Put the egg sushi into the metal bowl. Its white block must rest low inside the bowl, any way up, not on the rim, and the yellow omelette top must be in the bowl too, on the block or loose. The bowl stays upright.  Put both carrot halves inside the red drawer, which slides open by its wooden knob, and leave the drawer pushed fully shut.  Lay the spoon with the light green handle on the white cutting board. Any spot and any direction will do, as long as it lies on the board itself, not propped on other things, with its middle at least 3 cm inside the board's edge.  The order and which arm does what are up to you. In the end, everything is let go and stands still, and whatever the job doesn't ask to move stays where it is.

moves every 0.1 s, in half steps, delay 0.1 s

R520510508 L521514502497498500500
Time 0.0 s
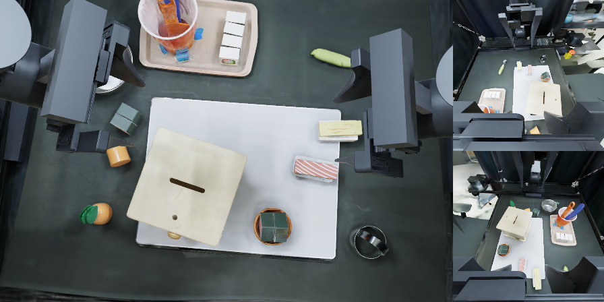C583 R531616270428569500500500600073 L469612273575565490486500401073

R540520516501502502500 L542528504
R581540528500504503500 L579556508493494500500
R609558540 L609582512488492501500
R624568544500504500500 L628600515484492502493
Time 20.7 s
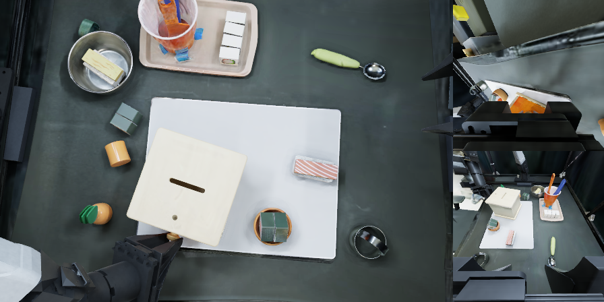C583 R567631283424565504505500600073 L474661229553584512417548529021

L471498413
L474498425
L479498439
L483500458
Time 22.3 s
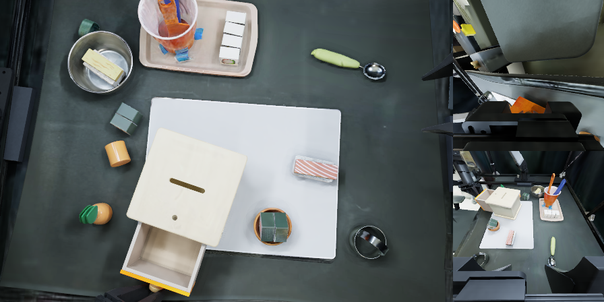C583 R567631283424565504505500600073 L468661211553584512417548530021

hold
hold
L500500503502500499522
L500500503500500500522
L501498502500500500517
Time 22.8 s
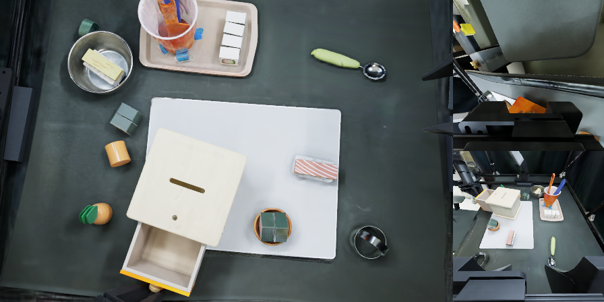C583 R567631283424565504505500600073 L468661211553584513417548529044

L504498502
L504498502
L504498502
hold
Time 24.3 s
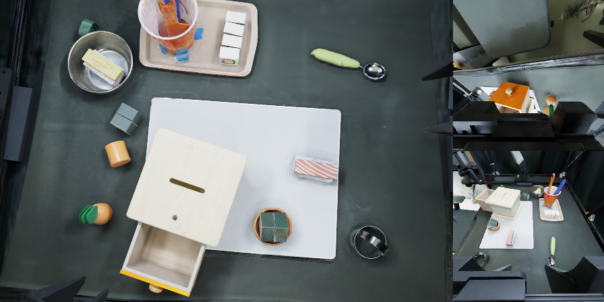C583 R567631283424565504505500600073 L443646221531591529408521534042

L451488615520492542500
L466492583513496532500
L477492541503500522500
L483492517498502514500
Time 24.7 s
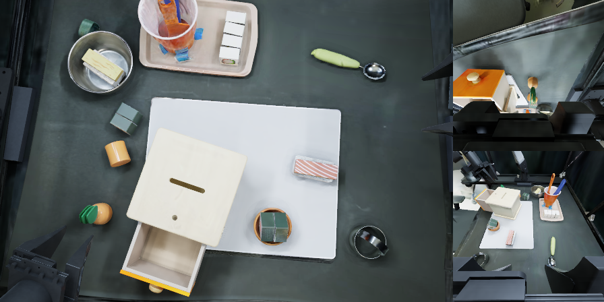C583 R567631283424565504505500600073 L439645236514590541405501530042

L487492506495502506500
L491492504493502505500
L492490503495500503500
L494490502494500502500
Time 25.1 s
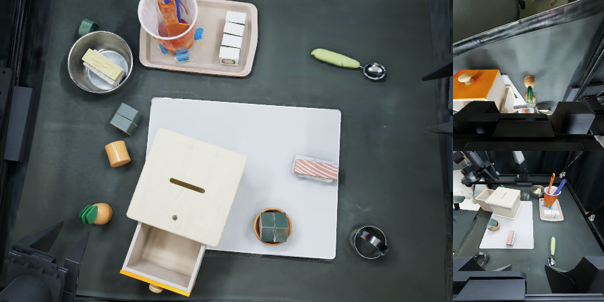C583 R567631283424565504505500600073 L438645236512590541405499531042

L494492502
L497494502
hold
hold
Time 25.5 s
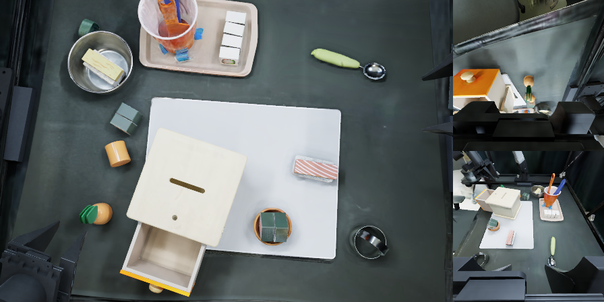C583 R567631283424565504505500600073 L437644236512592538405499531042

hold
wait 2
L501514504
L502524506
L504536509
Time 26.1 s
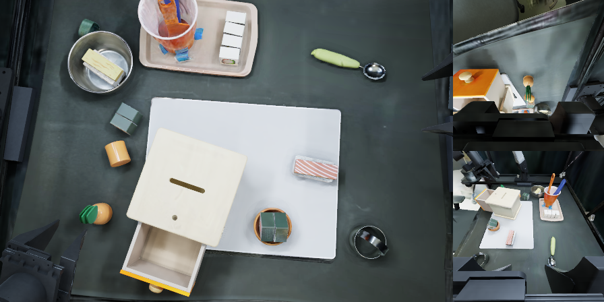C583 R567631283424565504505500600073 L437645238511591540405498530042

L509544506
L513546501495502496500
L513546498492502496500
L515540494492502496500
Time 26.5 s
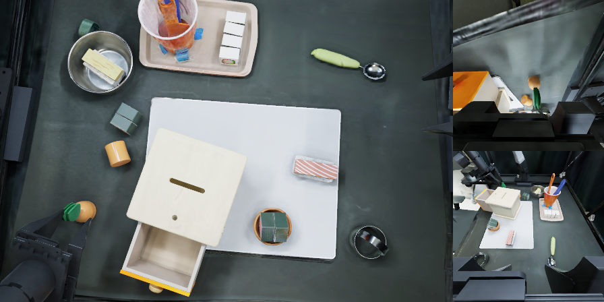C583 R567631283424565504505500600073 L436652241509590542405496530042

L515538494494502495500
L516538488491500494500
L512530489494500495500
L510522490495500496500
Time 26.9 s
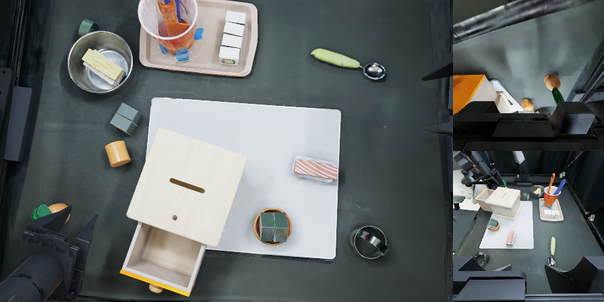C583 R567631283424565504505500600073 L437656242510591540405497530042

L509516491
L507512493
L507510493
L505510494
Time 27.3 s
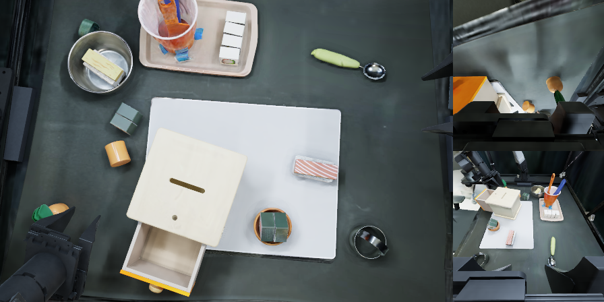C583 R567631283424565504505500600073 L438657241511592539405498530042

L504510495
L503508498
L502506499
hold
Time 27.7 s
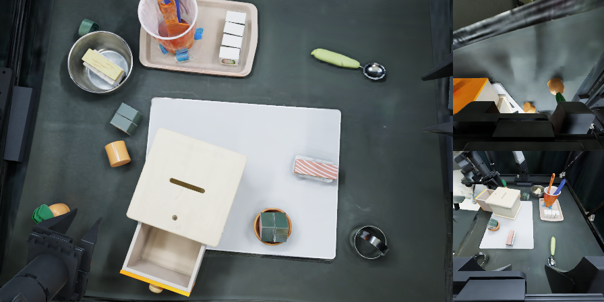C583 R567631283424565504505500600073 L438658241511592538405499530042

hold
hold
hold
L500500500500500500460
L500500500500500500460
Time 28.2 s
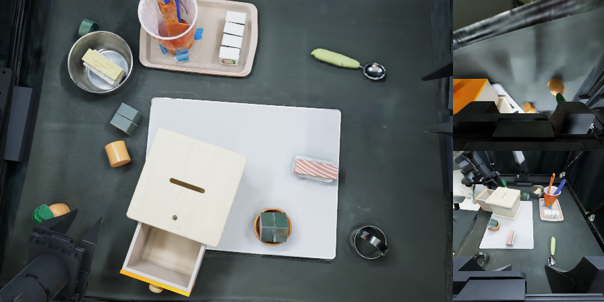C583 R567631283424565504505500600073 L438658241511592538405499530029

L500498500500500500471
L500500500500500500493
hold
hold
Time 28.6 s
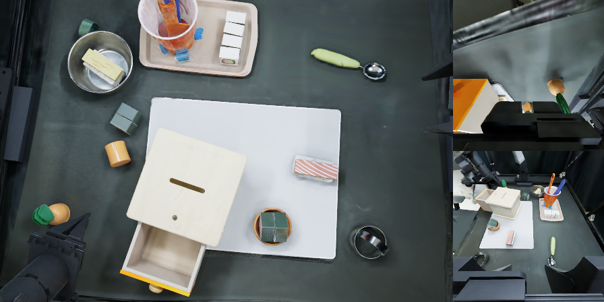C583 R567631283424565504505500600073 L438658241511592539405499530000

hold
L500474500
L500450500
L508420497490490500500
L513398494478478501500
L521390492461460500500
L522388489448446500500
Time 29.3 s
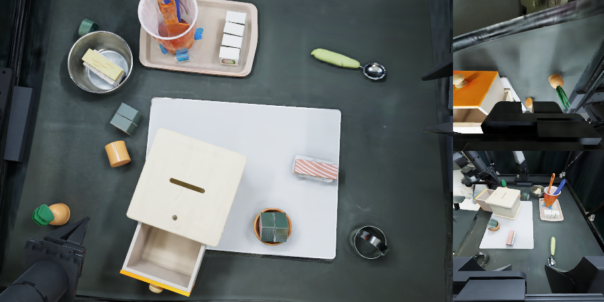C583 R567631283424565504505500600073 L443647239509594532403501523000

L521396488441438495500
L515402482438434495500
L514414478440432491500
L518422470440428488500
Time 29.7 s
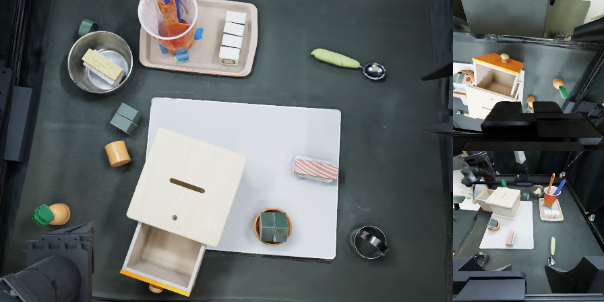C583 R567631283424565504505500600073 L450633238507600506401508489000

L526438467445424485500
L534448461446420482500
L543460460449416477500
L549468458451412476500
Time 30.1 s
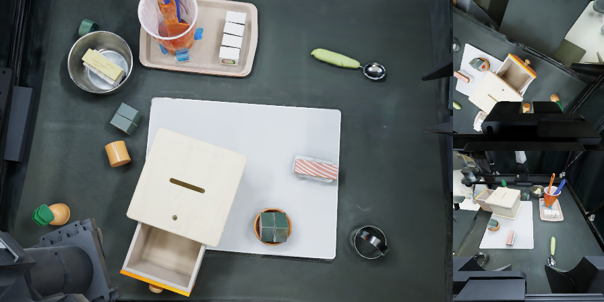C583 R567631283424565504505500600073 L455628235516598489413509451000

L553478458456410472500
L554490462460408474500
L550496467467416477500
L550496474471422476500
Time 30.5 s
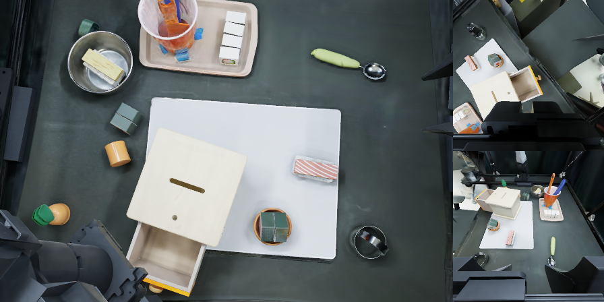C583 R567631283424565504505500600073 L461629230531594484441506420000

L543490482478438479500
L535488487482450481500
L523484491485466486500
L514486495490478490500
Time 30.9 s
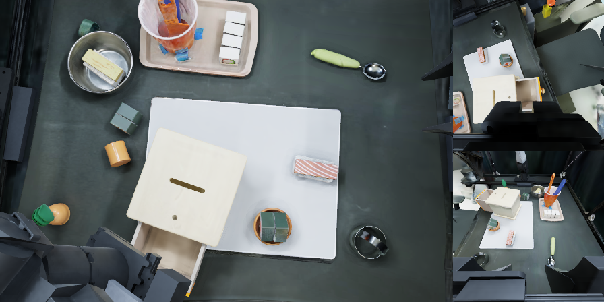C583 R567631283424565504505500600073 L466630227541590486463503407000

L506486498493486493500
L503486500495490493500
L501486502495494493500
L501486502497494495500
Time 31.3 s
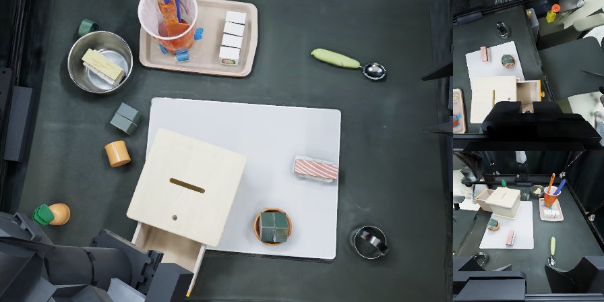C583 R567631283424565504505500600073 L467631227543589487467502406000

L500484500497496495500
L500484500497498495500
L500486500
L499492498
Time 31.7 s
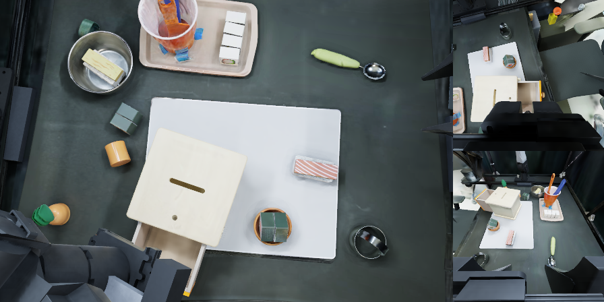C583 R567631283424565504505500600073 L467629227545588486468501405000

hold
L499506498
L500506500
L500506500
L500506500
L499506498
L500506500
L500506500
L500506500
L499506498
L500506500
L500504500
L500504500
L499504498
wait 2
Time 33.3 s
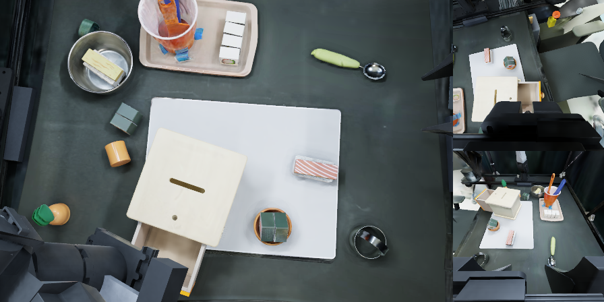C583 R567631283424565504505500600073 L467628227546588486469501405000

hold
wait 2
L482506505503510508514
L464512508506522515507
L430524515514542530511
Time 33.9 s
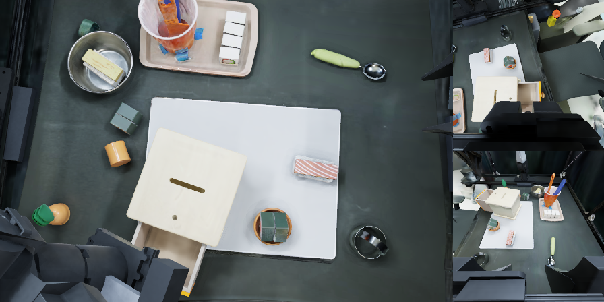C583 R567631283424565504505500600073 L467629228544589486466502406012

L402530520520558542500
L380536528529570548518
L365540531534578552507
L359542533541582552515
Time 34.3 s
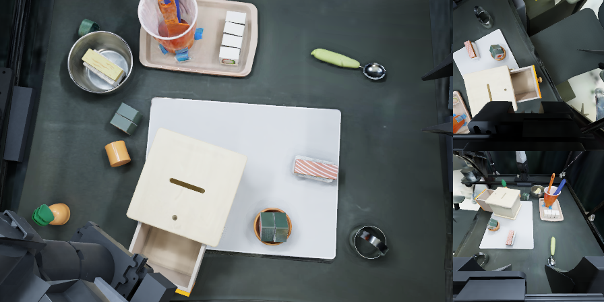C583 R567631283424565504505500600073 L454634230523596487441503419021

L360542538545582549508
L368536542547580543514
L376532546549576539507
L393524543545568529512
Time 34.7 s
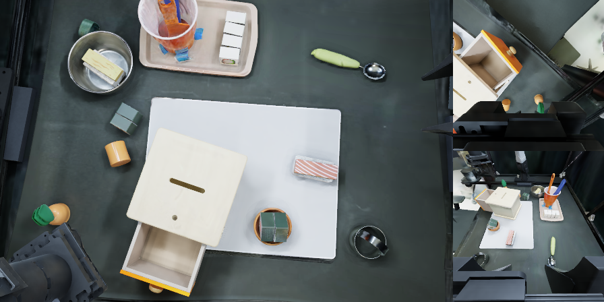C583 R567631283424565504505500600073 L433641234498600505413501450037

L414518541542558522506
L441510534532544511507
L461504528526534506500
L482498520516520501500
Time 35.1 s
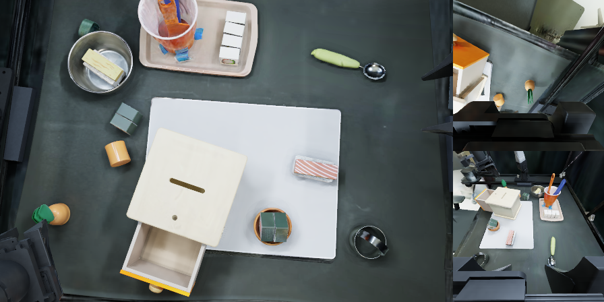C583 R567631283424565504505500600073 L420644238493597524403499475043

L496496515510512500500
L502494510507506500500
L501494509504504499500
L501494509
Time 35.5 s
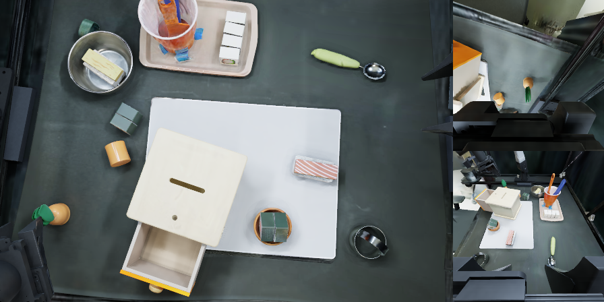C583 R567631283424565504505500600073 L419644239493596527402499479043

L502494506
L502494506
L501496504
L501496502
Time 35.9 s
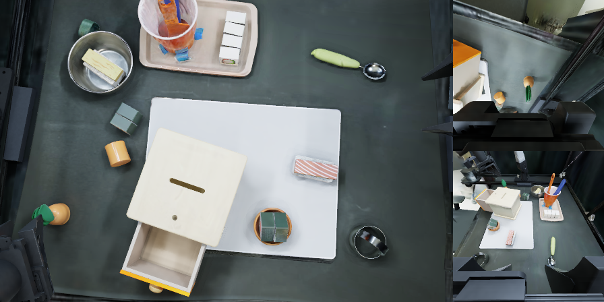C583 R567631283424565504505500600073 L420644239494596529402499480043

hold
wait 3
L498510501
L498520504
L499536508
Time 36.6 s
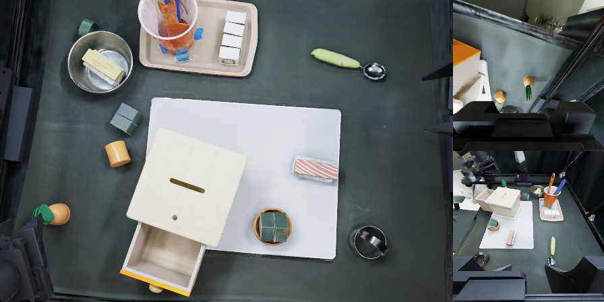C583 R567631283424565504505500600073 L419645240493595530402499480043

L500546507
L502548503495500496500
L506548501492500496500
L509544499491500494500
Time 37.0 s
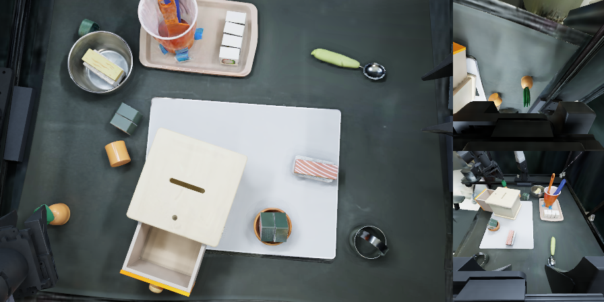C583 R567631283424565504505500600073 L418651243492594532402498481043

L510540498491500494500
L511530495491500494500
L510524493491498494500
L508518494492498496500
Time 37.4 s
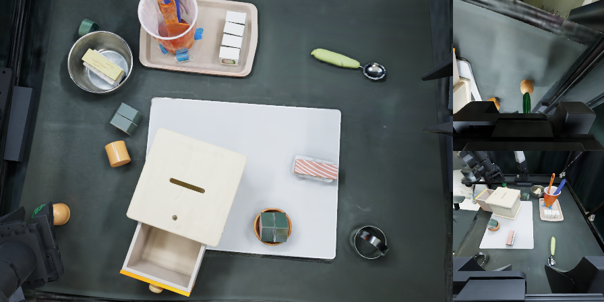C583 R567631283424565504505500600073 L418656244493595531402498481043

L507514495495498496500
L507508495495498496500
L507506495
L505506497
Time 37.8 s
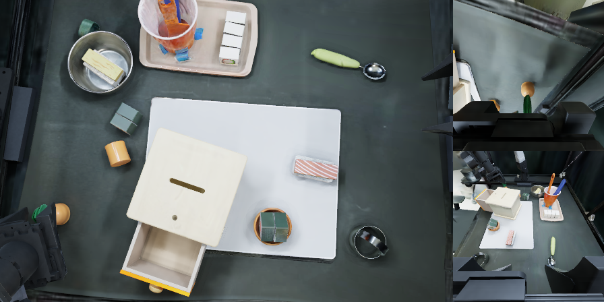C583 R567631283424565504505500600073 L418657244493595530402499481043

L503504498
L503504498
L503502498
hold
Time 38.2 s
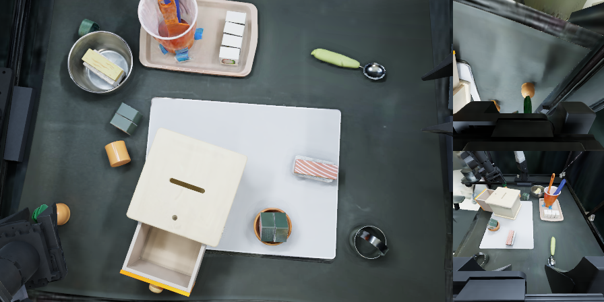C583 R567631283424565504505500600073 L418658244494595530402499481043

hold
hold
hold
hold
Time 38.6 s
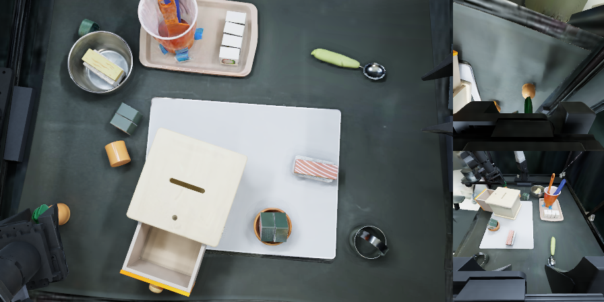C583 R567631283424565504505500600073 L419658243494596529402500481043

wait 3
L501500492
L503500480
L505500482500500500460
L503500483501500502460
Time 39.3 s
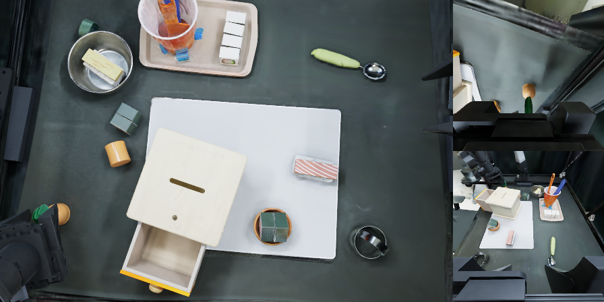C583 R567631283424565504505500600073 L419657242495596527402500481031

L500504493504500502469
L497506495505500504487
L497506495504500502488
L497506495504500502488
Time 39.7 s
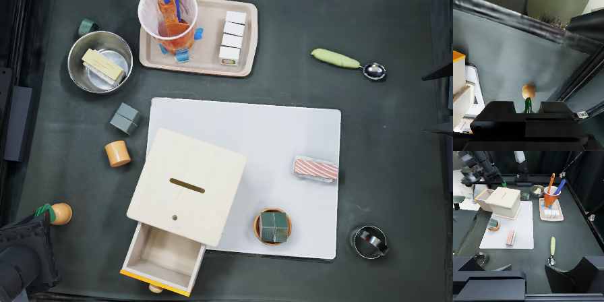C583 R567631283424565504505500600073 L420657242495596527402500480012

L498504497
L498478497
L498454497
L514416492487488499490
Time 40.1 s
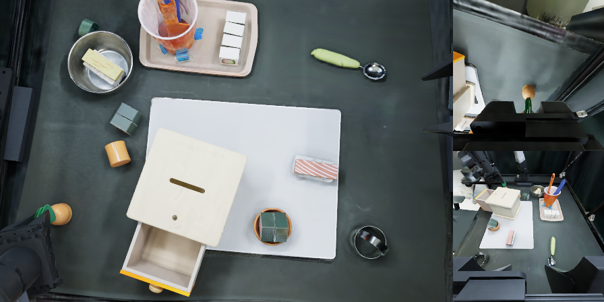C583 R567631283424565504505500600073 L420656241495596529402500480012

L531390493478476496490
L556370490459458487490
L575360489447444481490
L583376486441438475490
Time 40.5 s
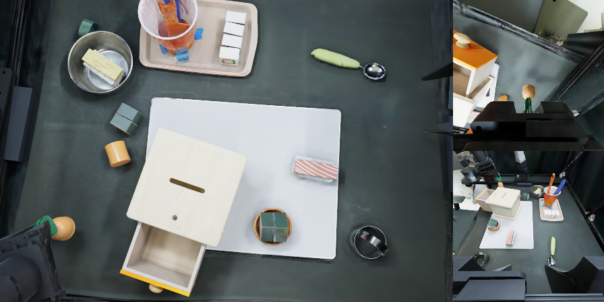C583 R567631283424565504505500600073 L431639237499599511407503463012

L584396480440436471490
L585430474445434468490
L594452463446432462490
L607472457448430454490
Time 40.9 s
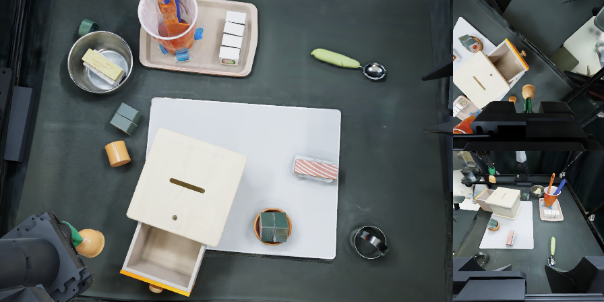C583 R567631283424565504505500600073 L445627236515598489426504433012

L617484454450428447490
L609496460458434447490
L605498465466438448490
L591492473473450455490
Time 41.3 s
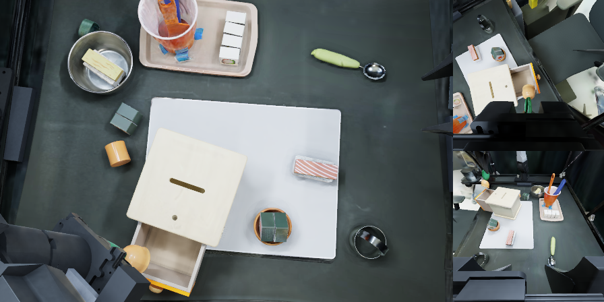C583 R567631283424565504505500600073 L458631230540590481452503412011

L577484480477460460490
L552478488484474470490
L533480494488484479490
L518478497492490486490
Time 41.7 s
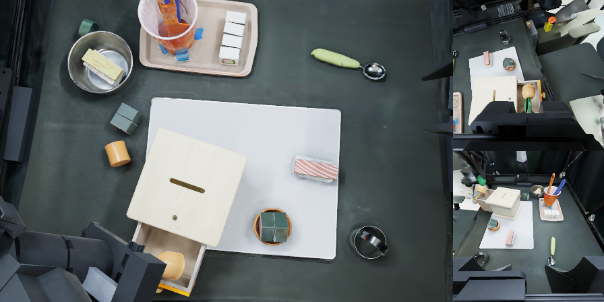C583 R567631283424565504505500600073 L466631228554583483466503406011

L510482500493494490490
L505484504495496493490
L503484505495498493490
L502486503497498492490
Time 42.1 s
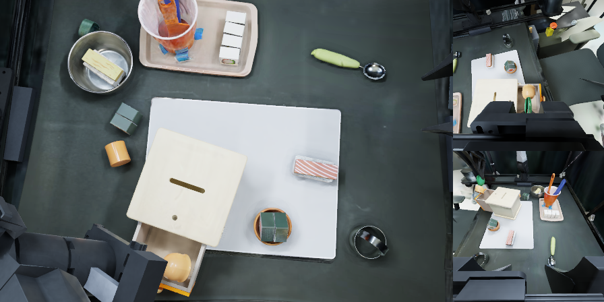C583 R567631283424565504505500600073 L467630228556581483468502405011

L501488502
L501492502
hold
hold
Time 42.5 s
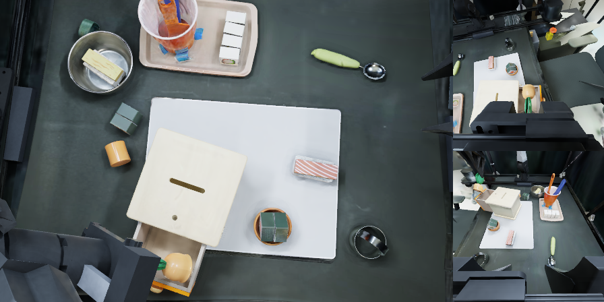C583 R567631283424565504505500600073 L468629228559579482469502405011

hold
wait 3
L497518502500500503490
L496536505
L496560505501502504490
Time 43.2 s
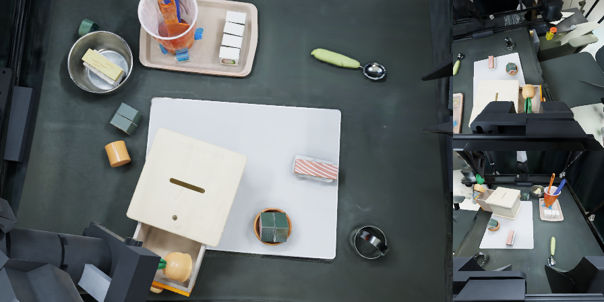C583 R567631283424565504505500600073 L467631229558580483469502405011

L500572503
L505572497498502501490
L510572493
L514562488
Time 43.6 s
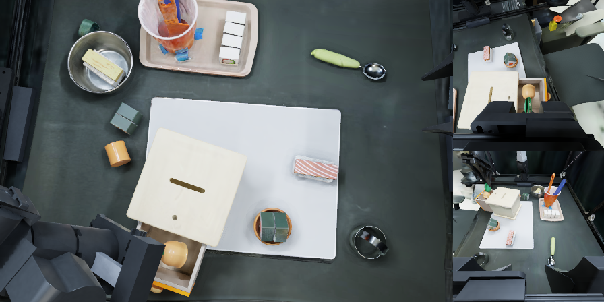C583 R567631283424565504505500600073 L465643231556582485469503405011

L515560487496502501490
L515548487
L515540487
L510530490
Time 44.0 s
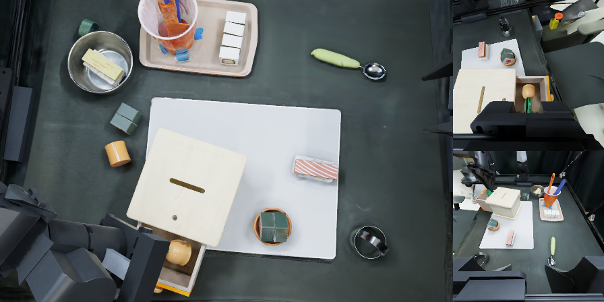C583 R567631283424565504505500600073 L466650230556581484469503405011

L507524493
L504522495
L502522496
L500522497501504504490
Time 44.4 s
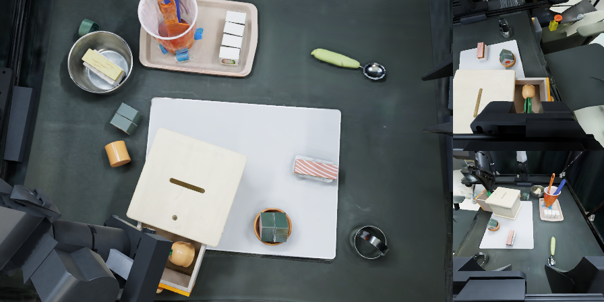C583 R567631283424565504505500600073 L467650230558580483469502405011

L500520497502504506490
L499520498502502506514
L499516498501502504512
L499508498500502503512
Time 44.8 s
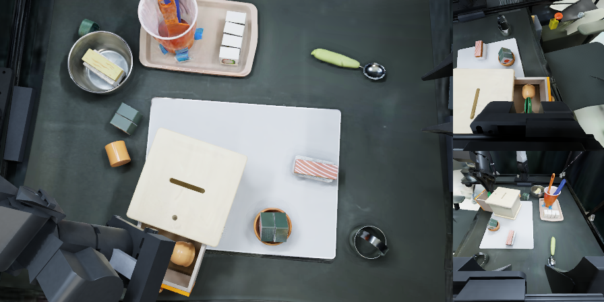C583 R567631283424565504505500600073 L467653229556581483469502405026

hold
hold
hold
hold
